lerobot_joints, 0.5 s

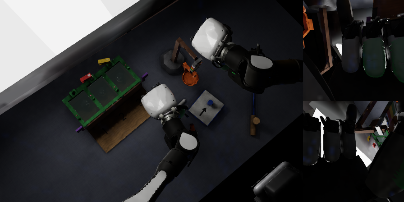R joints 6 -58 46 -55 -64 -25, 450 -204 227, 0 0 -100, -100 -1 0, 70, tips 26 122 72, 30 27 78, 19 75 5, 35 73 -7, 50 72 -24. L joints 30 -90 62 98 61 -60, 443 -38 52, 13 -74 -66, 99 13 6, 50, tips 37 -116 67, 38 -41 71, 19 -76 8, 34 -74 -5, 46 -74 -24. Camera 274 178 1218, 17 -14 -97, -62 -78 0
{"right_j1.pos": 5.7, "right_j2.pos": -58.0, "right_j3.pos": 46.1, "right_j4.pos": -54.7, "right_j5.pos": -64.3, "right_j6.pos": -25.0, "right_grip.pos": 74, "right_thumb_x.pos": 26.4, "right_thumb_y.pos": 121.5, "right_thumb_z.pos": 71.6, "right_index_x.pos": 30.0, "right_index_y.pos": 26.8, "right_index_z.pos": 78.2, "right_middle_x.pos": 19.3, "right_middle_y.pos": 75.4, "right_middle_z.pos": 5.0, "right_ring_x.pos": 35.3, "right_ring_y.pos": 73.0, "right_ring_z.pos": -7.2, "right_little_x.pos": 49.7, "right_little_y.pos": 72.2, "right_little_z.pos": -24.1, "left_j1.pos": 29.7, "left_j2.pos": -90.4, "left_j3.pos": 61.7, "left_j4.pos": 97.6, "left_j5.pos": 61.3, "left_j6.pos": -60.1, "left_grip.pos": 53, "left_thumb_x.pos": 37.3, "left_thumb_y.pos": -116.1, "left_thumb_z.pos": 67.0, "left_index_x.pos": 38.4, "left_index_y.pos": -40.8, "left_index_z.pos": 70.7, "left_middle_x.pos": 19.2, "left_middle_y.pos": -75.9, "left_middle_z.pos": 8.1, "left_ring_x.pos": 34.0, "left_ring_y.pos": -73.5, "left_ring_z.pos": -5.4, "left_little_x.pos": 45.8, "left_little_y.pos": -73.7, "left_little_z.pos": -24.1}

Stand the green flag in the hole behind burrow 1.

{"right_j1.pos": 5.7, "right_j2.pos": -58.0, "right_j3.pos": 46.1, "right_j4.pos": -54.7, "right_j5.pos": -64.3, "right_j6.pos": -25.0, "right_grip.pos": 79, "right_thumb_x.pos": 26.4, "right_thumb_y.pos": 121.5, "right_thumb_z.pos": 71.6, "right_index_x.pos": 30.0, "right_index_y.pos": 27.1, "right_index_z.pos": 78.1, "right_middle_x.pos": 19.3, "right_middle_y.pos": 75.4, "right_middle_z.pos": 5.0, "right_ring_x.pos": 35.3, "right_ring_y.pos": 73.0, "right_ring_z.pos": -7.2, "right_little_x.pos": 49.7, "right_little_y.pos": 72.2, "right_little_z.pos": -24.1, "left_j1.pos": 32.9, "left_j2.pos": -92.0, "left_j3.pos": 62.3, "left_j4.pos": 100.2, "left_j5.pos": 62.7, "left_j6.pos": -62.7, "left_grip.pos": 59, "left_thumb_x.pos": 37.4, "left_thumb_y.pos": -115.7, "left_thumb_z.pos": 67.0, "left_index_x.pos": 38.4, "left_index_y.pos": -41.1, "left_index_z.pos": 70.7, "left_middle_x.pos": 19.2, "left_middle_y.pos": -75.9, "left_middle_z.pos": 8.1, "left_ring_x.pos": 34.0, "left_ring_y.pos": -73.5, "left_ring_z.pos": -5.4, "left_little_x.pos": 45.8, "left_little_y.pos": -73.7, "left_little_z.pos": -24.1}
